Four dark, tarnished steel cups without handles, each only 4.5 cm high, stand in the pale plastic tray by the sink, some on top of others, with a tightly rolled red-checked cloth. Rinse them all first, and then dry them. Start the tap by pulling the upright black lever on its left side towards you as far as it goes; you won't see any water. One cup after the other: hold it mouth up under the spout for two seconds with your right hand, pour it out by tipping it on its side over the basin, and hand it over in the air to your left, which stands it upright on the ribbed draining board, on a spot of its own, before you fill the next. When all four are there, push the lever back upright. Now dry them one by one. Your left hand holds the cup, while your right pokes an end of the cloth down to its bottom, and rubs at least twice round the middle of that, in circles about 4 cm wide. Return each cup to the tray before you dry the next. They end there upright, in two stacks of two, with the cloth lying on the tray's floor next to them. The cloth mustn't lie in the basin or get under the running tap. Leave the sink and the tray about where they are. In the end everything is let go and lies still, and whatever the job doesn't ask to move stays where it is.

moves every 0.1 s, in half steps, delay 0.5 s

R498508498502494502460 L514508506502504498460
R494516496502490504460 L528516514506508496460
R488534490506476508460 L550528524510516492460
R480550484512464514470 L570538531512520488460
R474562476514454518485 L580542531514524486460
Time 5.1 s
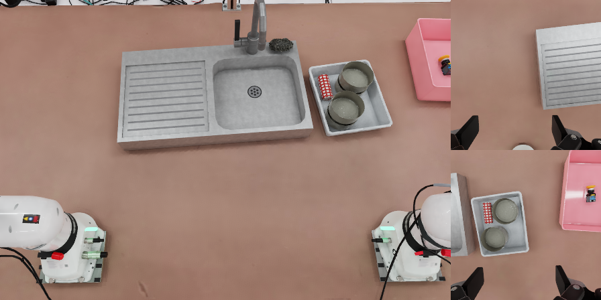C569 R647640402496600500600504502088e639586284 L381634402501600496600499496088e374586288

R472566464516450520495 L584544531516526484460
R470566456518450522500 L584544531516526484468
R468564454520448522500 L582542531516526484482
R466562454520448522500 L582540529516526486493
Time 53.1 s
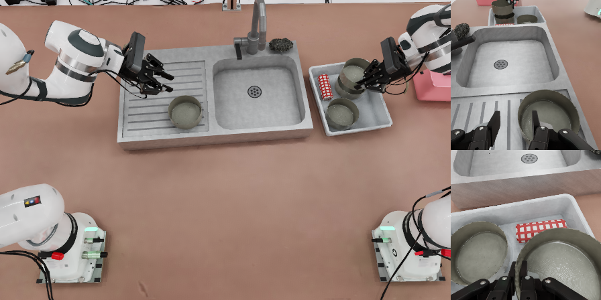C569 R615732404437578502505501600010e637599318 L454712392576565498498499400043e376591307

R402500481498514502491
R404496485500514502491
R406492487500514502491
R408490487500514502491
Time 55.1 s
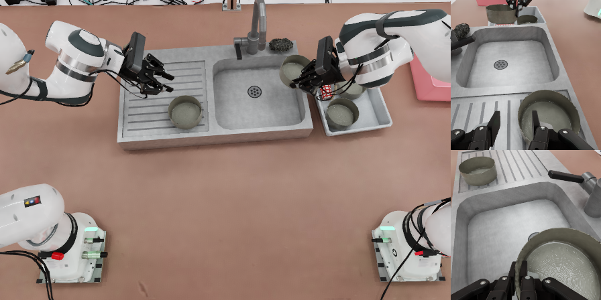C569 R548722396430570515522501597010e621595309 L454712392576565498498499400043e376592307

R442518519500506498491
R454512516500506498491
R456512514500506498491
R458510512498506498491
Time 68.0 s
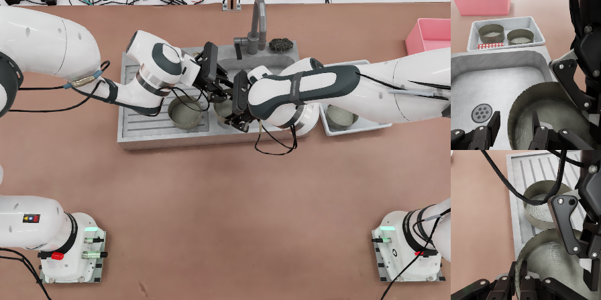C569 R498719361440580504507501600010e606598303 L506718387576565495494499400043e389605327

R500494498 L498496498
R500494498 L498496498
R500494498 L498496498
R500494500 L498496498
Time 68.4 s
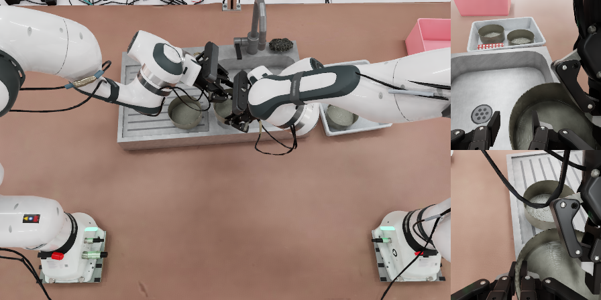C569 R498719361440580503507501600010e606598303 L506718387576565495494499400043e389606328

R500494500 L498496498
R500494500 L498496498
R500494500 L498498498
R500494500 L496498498
R500494500 L496498498500500500460
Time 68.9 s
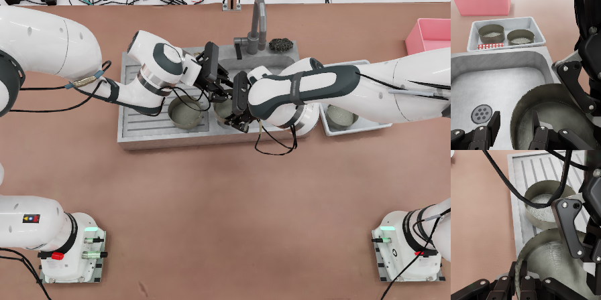C569 R498719360440580503507501600010e606598303 L506718387576565495494499400043e389606328

R502496500 L496498498500500500460
L496498498500500500460
L496498498500500500474
L496498498500500500489
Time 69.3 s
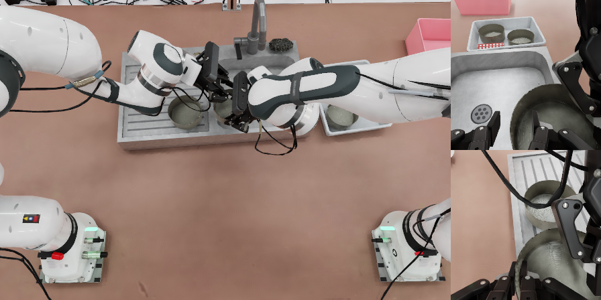C569 R498719360440580503507501600010e606598303 L506718387576565495495499400043e389606328

R502502498 L496498498502502500489
R502502498 L496498498502502500489
R502502498 L496498498
R502502498 L496498498
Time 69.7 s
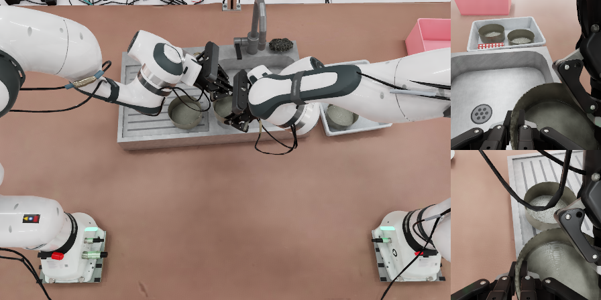C569 R497718361439579503507502600010e606598303 L506718387576565495495498400011e389606328

R502502498 L496498498
R502502498 L496498498
R502502498500500500533 L496498498
R502502498500500500533 L496498498
R502502498500500500533 L496498498
R502502500500500500521 L496498498
R500502500500500500509 L496498498
L496498496
